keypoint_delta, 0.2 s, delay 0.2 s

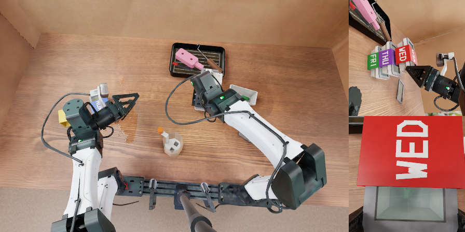R 138 688 354, 10 82 57, 99 -2 -14, 70. L -133 620 300, 77 14 63, 32 -93 -18, 94. Camera 858, 1 93 37, 100 -1 0

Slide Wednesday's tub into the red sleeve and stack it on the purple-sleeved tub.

R502506504534501490455504503 L487508489499509510472507517
